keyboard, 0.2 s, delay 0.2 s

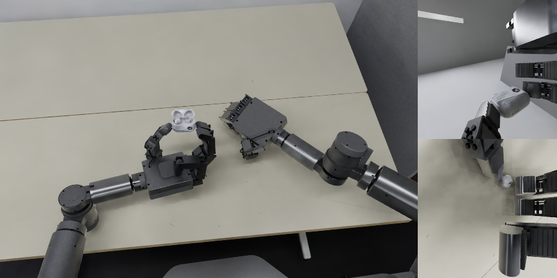R 98 876 495, -2 99 13, 32 13 -94, 29, tips -60 -72 132, -65 -106 130, -41 -123 129, -6 -90 65. L -59 693 405, 0 -83 56, 99 -8 -12, 44, tips -57 84 127, -68 144 127, -38 150 126, -11 105 32. Camera 887, 0 88 48, 100 0 0

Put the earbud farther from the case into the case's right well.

R> a2 w3 z3 L> x1
